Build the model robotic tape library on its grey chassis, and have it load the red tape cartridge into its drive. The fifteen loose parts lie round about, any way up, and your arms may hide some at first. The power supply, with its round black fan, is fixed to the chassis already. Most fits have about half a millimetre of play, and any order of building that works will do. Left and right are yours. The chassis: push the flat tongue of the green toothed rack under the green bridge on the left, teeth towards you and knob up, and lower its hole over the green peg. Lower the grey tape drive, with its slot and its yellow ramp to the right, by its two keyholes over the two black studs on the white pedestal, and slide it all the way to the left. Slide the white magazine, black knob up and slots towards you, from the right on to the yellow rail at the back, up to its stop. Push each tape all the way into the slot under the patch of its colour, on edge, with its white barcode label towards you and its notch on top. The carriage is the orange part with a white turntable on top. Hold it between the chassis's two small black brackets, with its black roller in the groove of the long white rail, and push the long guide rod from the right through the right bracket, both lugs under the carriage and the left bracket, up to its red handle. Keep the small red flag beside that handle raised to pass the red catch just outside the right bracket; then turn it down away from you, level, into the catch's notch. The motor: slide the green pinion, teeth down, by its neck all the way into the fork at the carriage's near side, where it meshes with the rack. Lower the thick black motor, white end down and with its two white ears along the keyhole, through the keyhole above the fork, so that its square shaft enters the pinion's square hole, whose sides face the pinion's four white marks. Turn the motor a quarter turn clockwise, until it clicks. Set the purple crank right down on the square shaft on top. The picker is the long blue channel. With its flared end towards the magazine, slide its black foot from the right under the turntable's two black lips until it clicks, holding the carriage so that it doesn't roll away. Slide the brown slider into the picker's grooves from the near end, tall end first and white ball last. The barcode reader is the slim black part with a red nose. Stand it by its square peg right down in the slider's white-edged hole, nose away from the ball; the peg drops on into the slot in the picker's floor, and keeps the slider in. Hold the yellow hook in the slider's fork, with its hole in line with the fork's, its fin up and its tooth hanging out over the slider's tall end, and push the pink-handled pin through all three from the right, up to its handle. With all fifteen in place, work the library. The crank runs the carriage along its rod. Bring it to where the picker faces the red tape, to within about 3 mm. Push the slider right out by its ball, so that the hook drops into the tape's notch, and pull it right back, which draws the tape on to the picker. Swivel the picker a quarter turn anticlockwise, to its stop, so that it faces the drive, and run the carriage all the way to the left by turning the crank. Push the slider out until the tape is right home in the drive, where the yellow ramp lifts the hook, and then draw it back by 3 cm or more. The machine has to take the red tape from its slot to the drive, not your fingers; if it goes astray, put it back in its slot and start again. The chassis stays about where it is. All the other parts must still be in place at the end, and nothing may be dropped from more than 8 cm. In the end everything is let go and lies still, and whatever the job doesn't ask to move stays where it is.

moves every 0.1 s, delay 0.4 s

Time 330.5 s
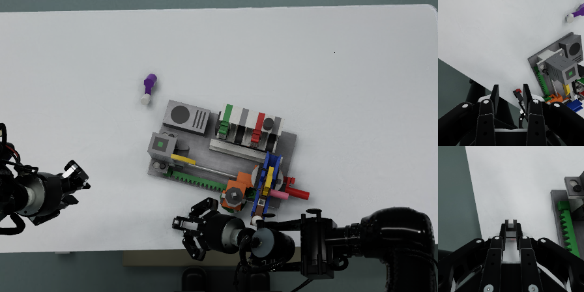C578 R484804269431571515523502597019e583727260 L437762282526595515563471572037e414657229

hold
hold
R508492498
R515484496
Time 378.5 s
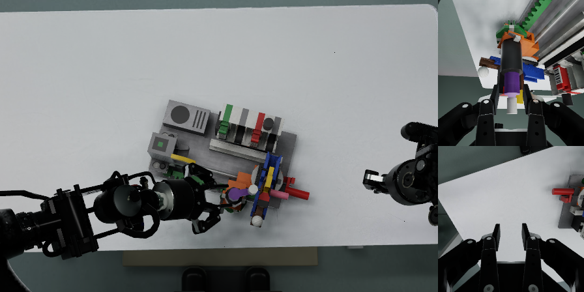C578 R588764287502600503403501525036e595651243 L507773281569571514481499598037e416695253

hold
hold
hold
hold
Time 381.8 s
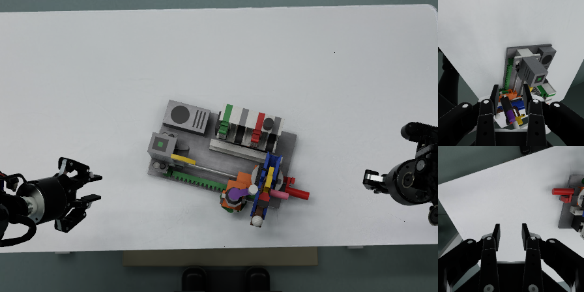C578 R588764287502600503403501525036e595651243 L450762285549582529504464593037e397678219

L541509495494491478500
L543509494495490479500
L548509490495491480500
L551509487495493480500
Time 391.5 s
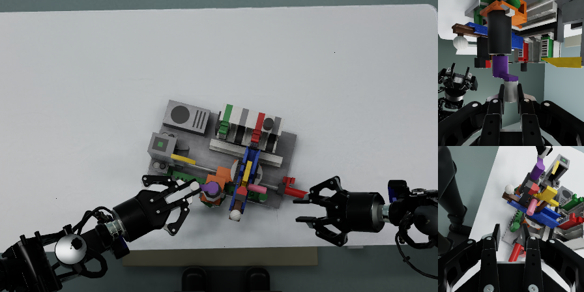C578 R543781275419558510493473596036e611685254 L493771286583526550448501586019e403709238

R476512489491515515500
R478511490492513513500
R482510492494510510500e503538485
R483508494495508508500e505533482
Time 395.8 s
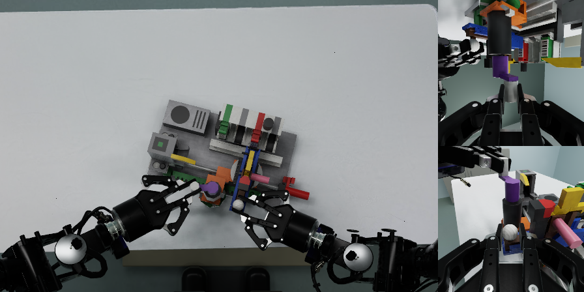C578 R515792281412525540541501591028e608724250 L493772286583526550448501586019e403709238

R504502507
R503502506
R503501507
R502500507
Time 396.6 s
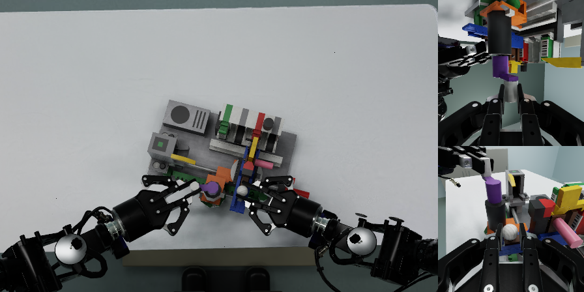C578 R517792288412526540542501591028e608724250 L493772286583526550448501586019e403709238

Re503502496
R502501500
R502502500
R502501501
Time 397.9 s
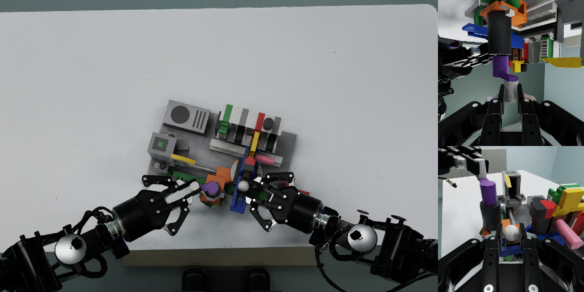C578 R517792288412525541542500591028e609725249 L493772286583526550448501586019e403709238

R495500480
R494500481
R495500482
R496500487
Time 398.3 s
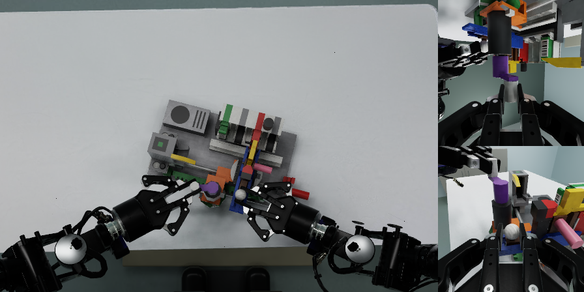C578 R515792283412525541542500591028e610725248 L493772286583526550448501586019e403709238

R497500489
R497500490
R497500489
R497500491
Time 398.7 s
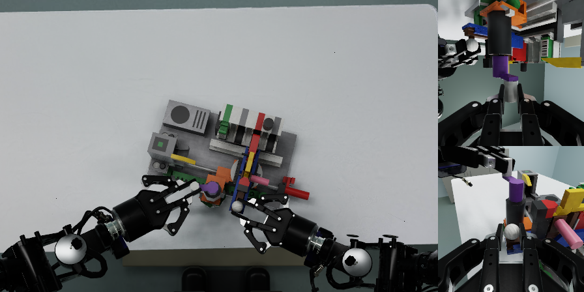C578 R514792277412525541542500591028e611727246 L493772286583526550448501586019e403709238

R497499491
R497499490
R497500491
R498500495
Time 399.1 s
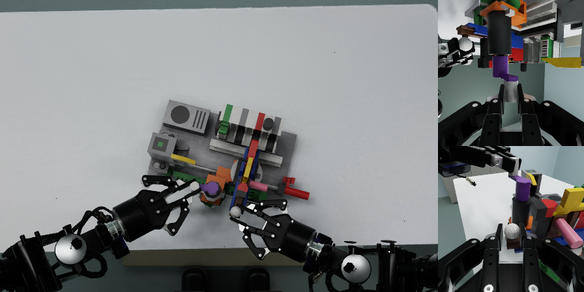C578 R513792274412525541542500591028e611727246 L493772286583526550448501586019e403709238

R498499497
R498499497
R498499497
R498499497
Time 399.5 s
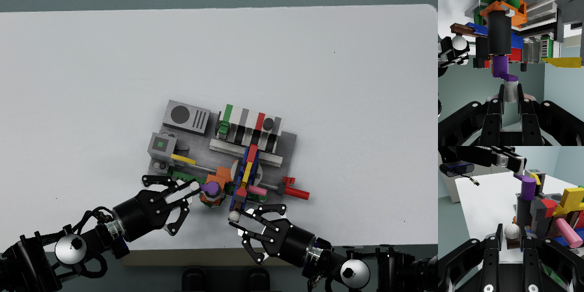C578 R513792273412526541542500591028e611728245 L493772286583526550448501586019e403709238

R498499498
hold
hold
hold
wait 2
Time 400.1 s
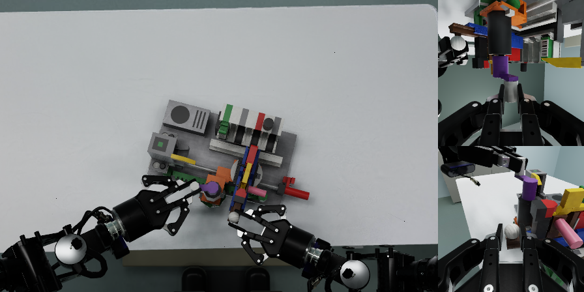C578 R512792272412525540542500591028e611728245 L493772286583526550448501586019e403709238

R500500500500500500473
R500500500500500500473
R500500499500499500478
R500500499500499500478
R500500499500499500478
R509500499
R519500500
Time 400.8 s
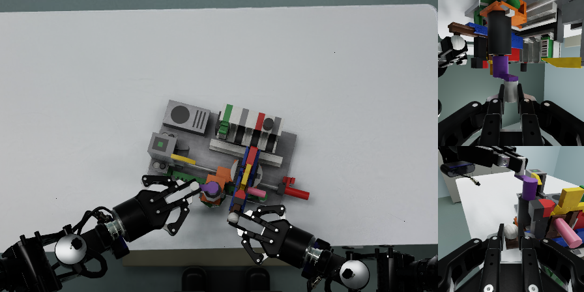C578 R512792272412526540542500591023e611728245 L493772286583526550448501586019e403709238

R524501501
R526501502
R526501505
R526501507
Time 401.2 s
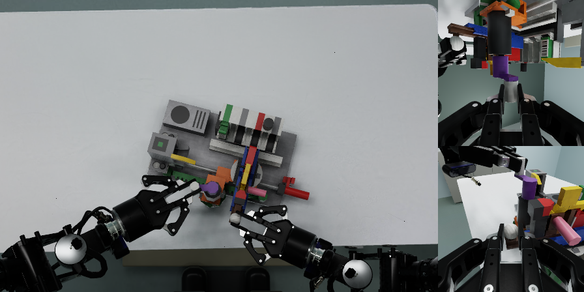C578 R515792271412525539541501591023e613726244 L493772286583526550448501586019e403709238

R526501510
R525501512e511493490
R524501515e511495490
R525502517
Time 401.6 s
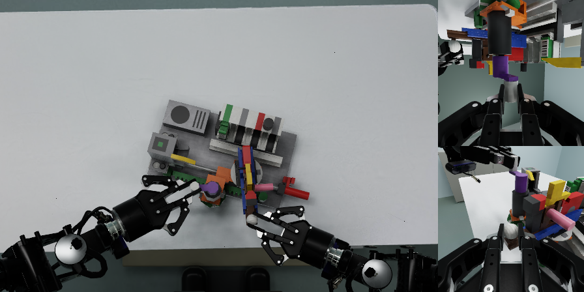C578 R525792271411525539540501592023e617723242 L493772286583526550448501586019e403709238

R524501519
R522501521
R520501523
R518501524e504501494
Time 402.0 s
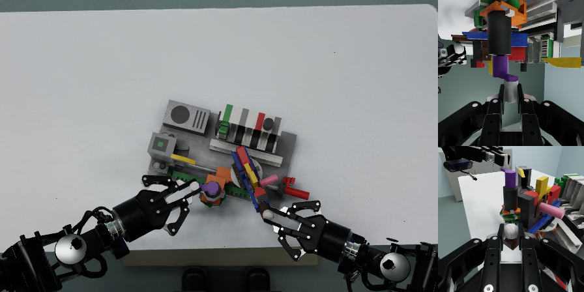C578 R533792275411525538540502592023e620720240 L493772286583526550448501586019e403709238

R512501516e505503491
R512501514500503499490
R510501514
R509501515
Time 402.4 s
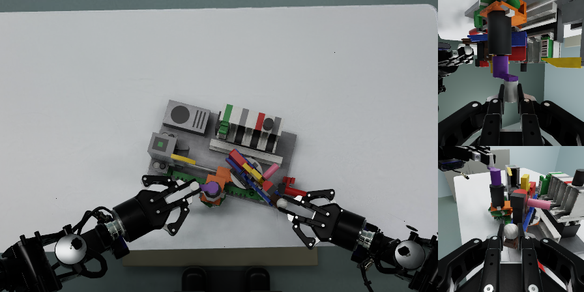C578 R540792282411525537539501592023e621719239 L493772286583526550448501586019e403709238

R507501513
R506501512e501505494
R506501512e502506493
R506502510
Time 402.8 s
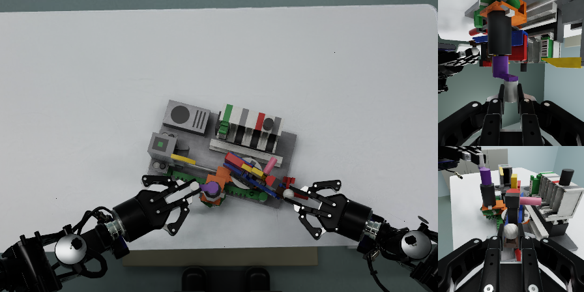C578 R543792286411525539540501591023e622720238 L493772286583526550448501586019e403709238

R506502510
R505501511
R504501509
R504501506
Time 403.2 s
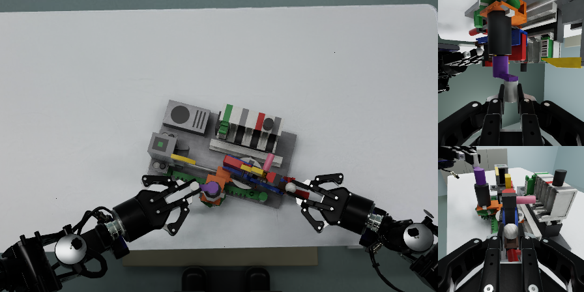C578 R544792289411525539540501592023e621721237 L493772286583526550448501586019e403709238

R503501504e502504494
R503501504e502504494
R505502503
R504501503
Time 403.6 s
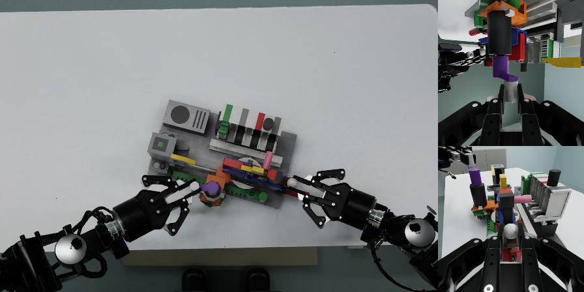C578 R544792291411525539540501591023e621722237 L493772286583526550448501586019e403709238

R503501503
R503501502
hold
hold
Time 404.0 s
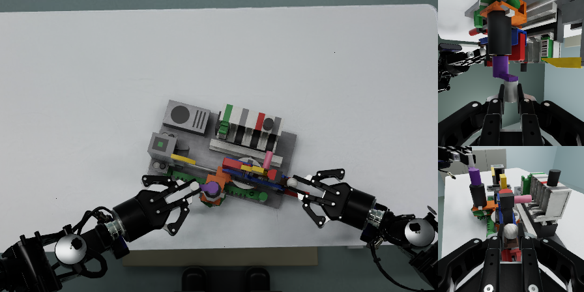C578 R545792291411525539541501591023e621723236 L493772286583526550448501586019e403709238

hold
hold
R500501500500500500519
R500501500500500500519
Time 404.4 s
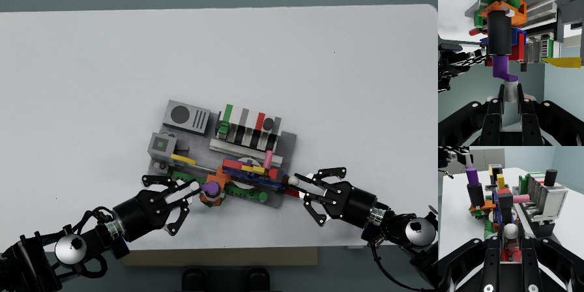C578 R545792292412525540541501591023e621722236 L493772286583526550448501586019e403709238

R499500500500500500515
R498498499
R498498500
hold
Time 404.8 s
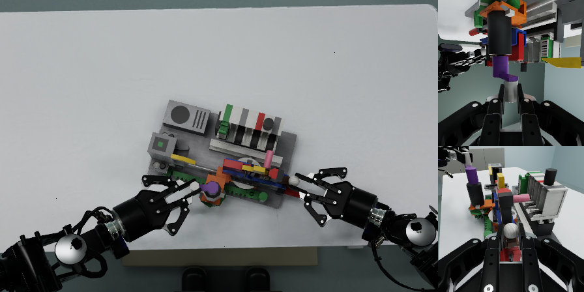C578 R546792292412526540542501591038e622723236 L493772286583526550448501586019e403709238

hold
hold
hold
hold
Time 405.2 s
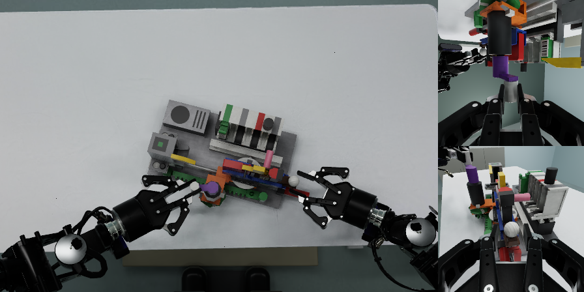C578 R545792292412526540541501591040e622723236 L493772286583526550448501586019e403709238

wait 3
L498500506
L496500513
L497500518
L500500517
L504500516
L506499516
L508499513
L510499510
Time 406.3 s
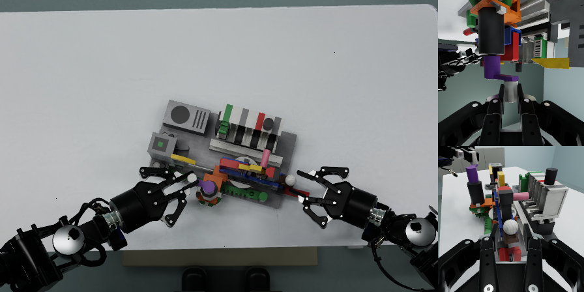C578 R545792292412526540541501591040e622723236 L492772291583526550448501586019e404709239

L510499506
L509499504
L509499502
L508499500
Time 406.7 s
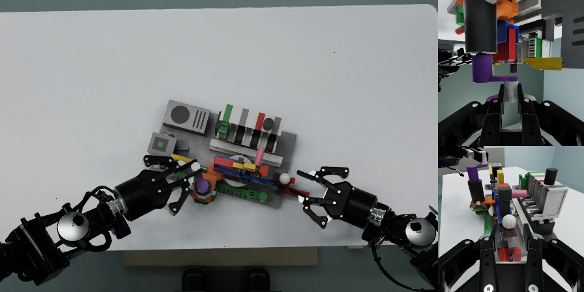C578 R545792292412526540541501591040e622723236 L495772296583526549449501586019e406710242

L507499497
L507499495
L507499493
L507499491
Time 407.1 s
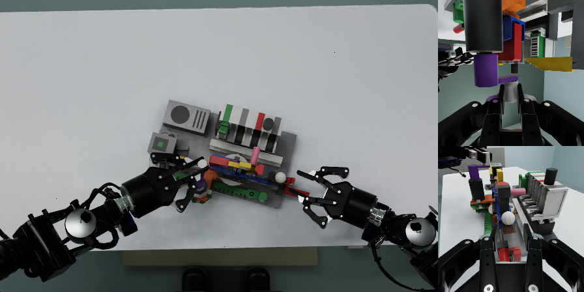C578 R545792292412526540541501591040e622723236 L498772297583526550448501586019e407710244

L506499490
L504499492
L502499493
L501499492
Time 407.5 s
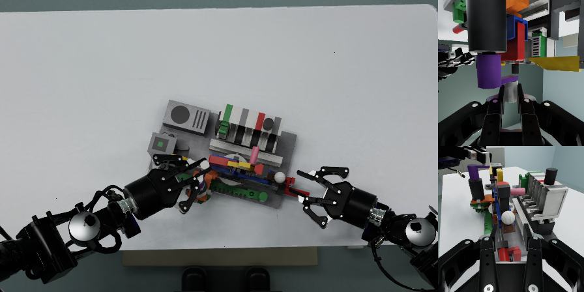C578 R545792292412526540541501591040e622723236 L499772295582526550448500585019e407711244

L499499489
L497499487
L494499487
L492499487
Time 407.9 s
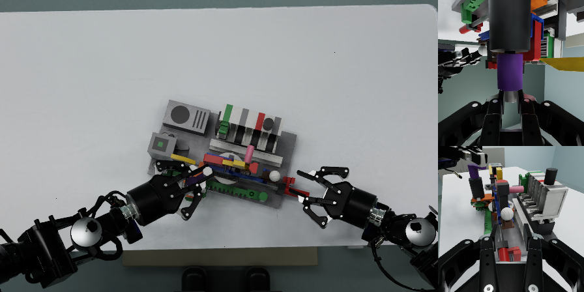C578 R545792292412526540541501591040e622723236 L500772292583526549449501586019e407711243

L489499488
L486499488
L484499490
L482499492
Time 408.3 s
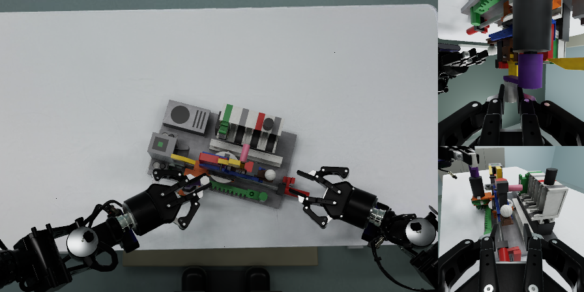C578 R545792292412526540541501591040e622723236 L498772287583526549449501586019e405710240

L480500494
L480500496
L487500499
L489500501
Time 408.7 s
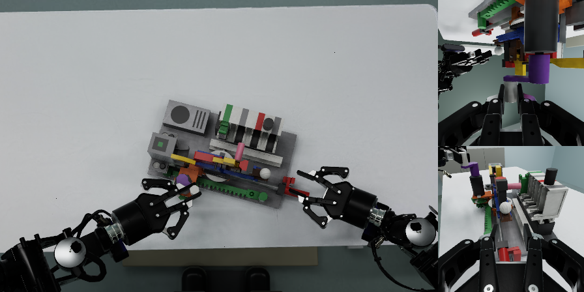C578 R545792292412526540541501591040e622723236 L492772283583526549449501586019e402708236

L488500501
L488500502
L490500502
L493500502
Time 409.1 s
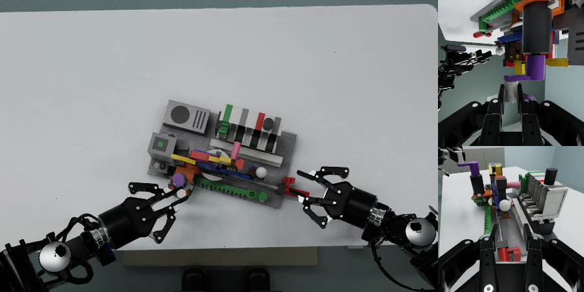C578 R545792292412526540541501591040e622723236 L486772282583526549449501586019e399706233

L493500502e497502493
L493500503e497502493
L491501503
L493501503
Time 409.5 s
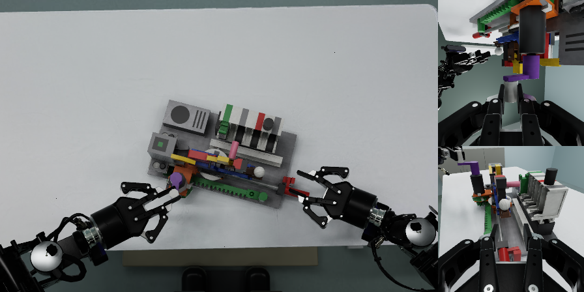C578 R545792292412526540541501591040e622723236 L483772282583526549449501586019e398705232

L495500503
L497500502
L498500502
L498500502
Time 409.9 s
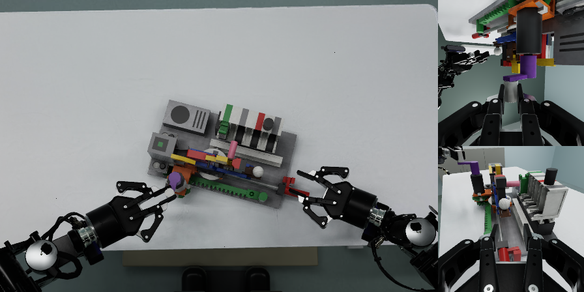C578 R545792292412526540541501591040e622723236 L480772282584526549449501586019e398705230

L498500502
L498500502
L499500502
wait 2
R494497501499497496500
R488494503497493492500
R482488507497490489500
R479487507497488487500
R479486507497489488500
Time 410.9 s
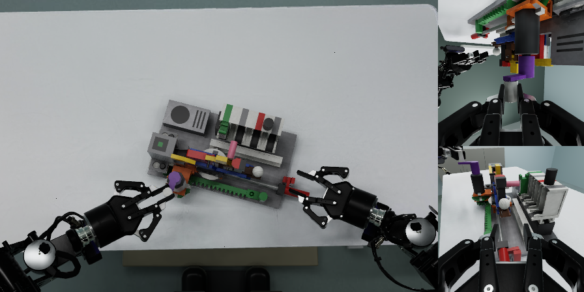C578 R544793292412529538540501592040e621721237 L480772283583526549449501586019e398705230

R482489506498491490500
R482496504499495495500
R484503503
R491505500
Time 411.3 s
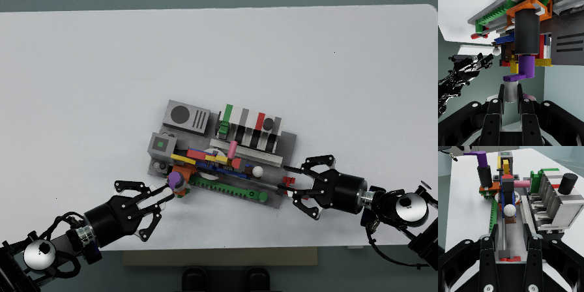C578 R538789294414546523527501596040e620715243 L480772283583526549449501586019e398705230

R498503500
R501502500
R501502500
R501502499
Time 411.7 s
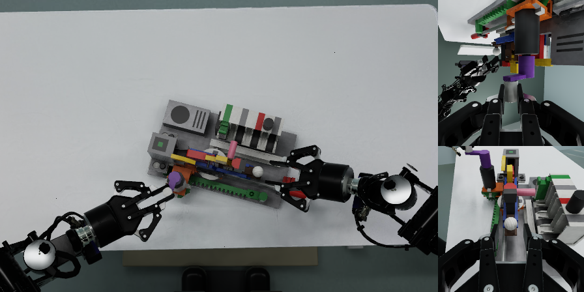C578 R532788296415549519522501597040e617713247 L480772283583526549449501586019e398705230

R501502499
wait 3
R496504501
R492506502
R489506501
R491505501
R493504500
R494503501
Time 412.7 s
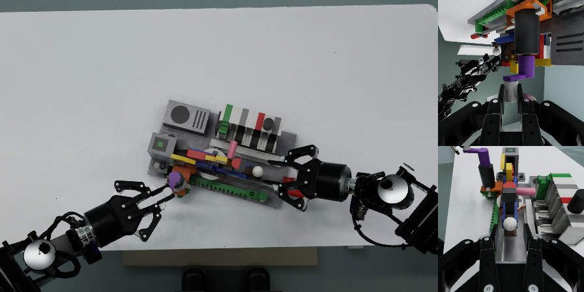C578 R530790296416550519523501597040e616714248 L480772283583526549449501586019e398705230

R494503501
R493504501
R495503500
R497501500500499500460
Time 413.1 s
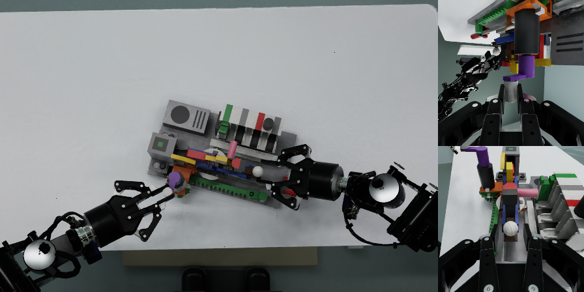C578 R528791297416550519522501597040e614716250 L480772283583526549449501586019e398705230

R499500500500499500460
R499500500500500500474
R499499500500500500478
R499499500500500500478
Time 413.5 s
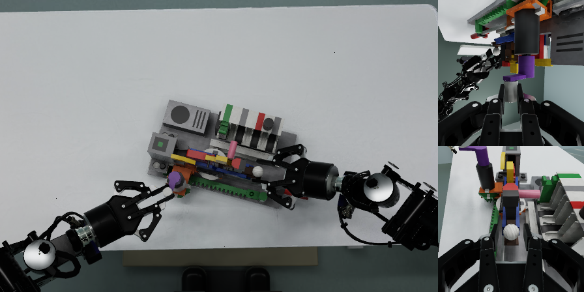C578 R526793297416550519522501597027e613717250 L480772283583526549449501586019e398705230

R499500499500500500478
R500500499
R500500500
hold
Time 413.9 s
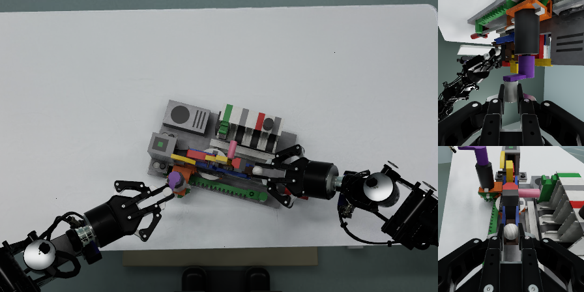C578 R526793297416550519522501597023e612717251 L480772283583526549449501586019e398705230

hold
R495500501
R490499502
R489499502
R490499502
R491500502
R492500502
R493499503
R493499503
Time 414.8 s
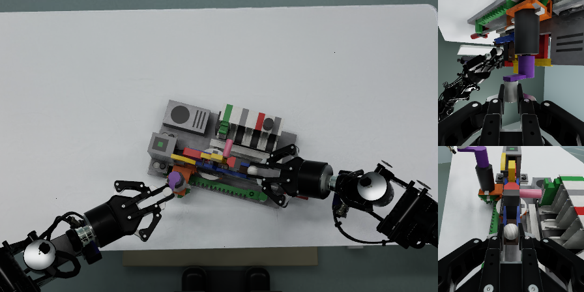C578 R522793297416550518522501598023e611717252 L480772283583526549449501586019e398705230

R494500502
R497500502
hold
hold
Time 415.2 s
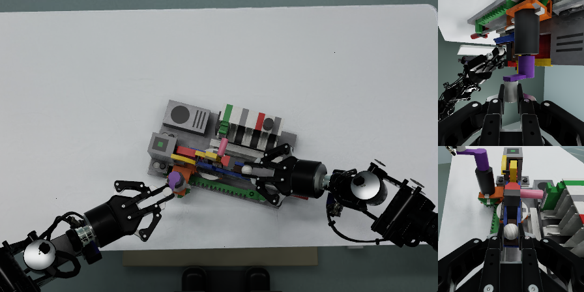C578 R519793298416550518522501598023e609718253 L480772283583526549449501586019e398705230

hold
R494499503
R489499504
R486500503
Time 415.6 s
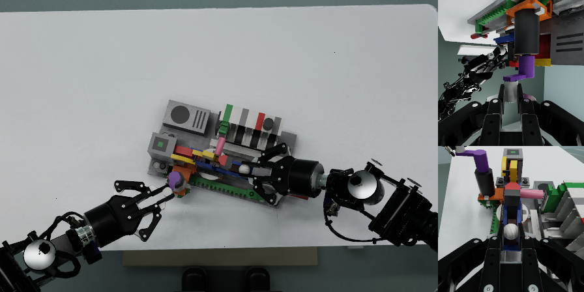C578 R519793298416550518522501598023e608718253 L480772283583526549449501586019e398705230

R487500503
R491500502
R493500502
R493500502
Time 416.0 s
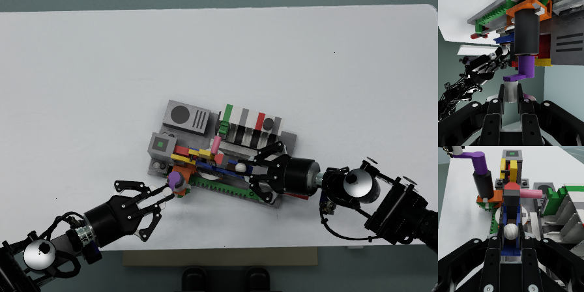C578 R515793299416550519522501597023e607719254 L480772283583526549449501586019e398705230

R494499502
R494500502
R493500502
R494500502
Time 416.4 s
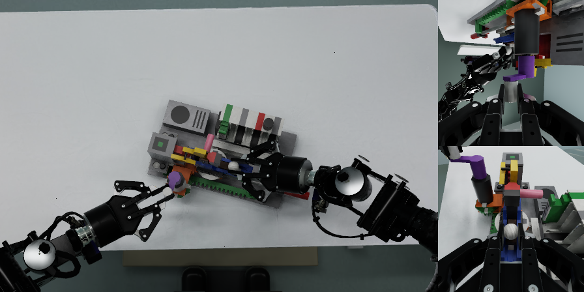C578 R512793300416550519522501598023e604720255 L480772283583526549449501586019e398705230

R497500501
hold
hold
hold
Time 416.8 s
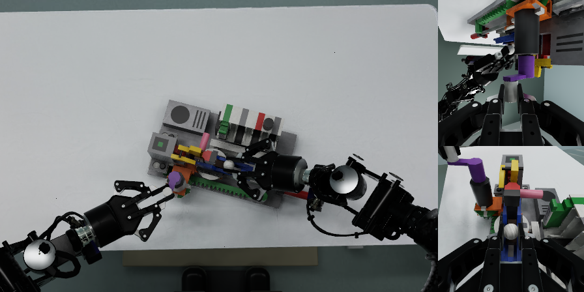C578 R510793301416550519522501598023e603720256 L480772283583526549449501586019e398705230

R502500499
R506500498
R510499498
R512500497
R512500496
R511500496
R509500497
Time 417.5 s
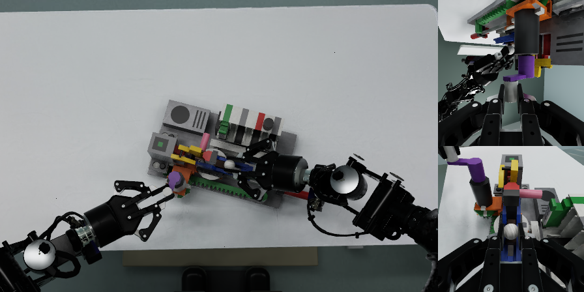C578 R512792300416550519523501597023e604720256 L480772283583526549449501586019e398705230

R506500498
R505500498
R506500497
R507500497
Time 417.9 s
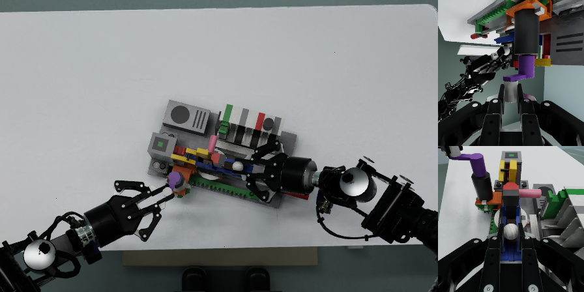C578 R516793299416550519523501597023e606719254 L480772283583526549449501586019e398705230

R507499497
R505500497
R502500498
hold
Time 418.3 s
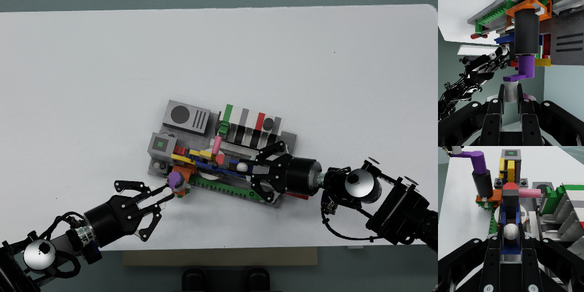C578 R518793299416550519523501597023e608718253 L480772283583526549449501586019e398705230

hold
hold
hold
hold
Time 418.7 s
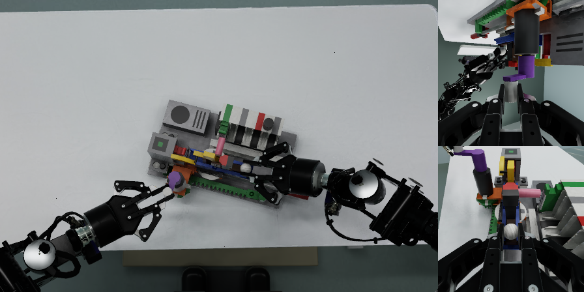C578 R519792298416550519522501597023e609718253 L480772283583526549449501586019e398705230

hold
R500500500500500500519 L500500500500500500516
R500500500500500500519 L500500500500500500516
R500500500500500500515 L500500500500500500513
L503497499
L503497499
L503498499
L502498499
R508496498 L494496495
